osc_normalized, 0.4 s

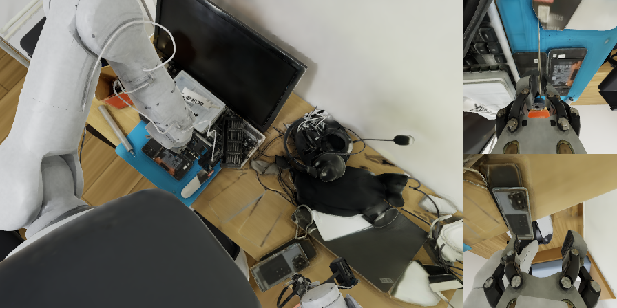R 229 -268 92, 0 0 -100, -23 -97 0, 88. L 247 254 46, 0 0 -100, -99 -15 0, 3. Camera 203 -11 1010, 14 16 -98, 75 -66 0

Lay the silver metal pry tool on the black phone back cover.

[0.000, 0.000, 0.000, 0.000, 0.000, 0.000, -0.47, -0.014, 0.204, -0.028, 0.005, 0.002, 0.004, 1.00]
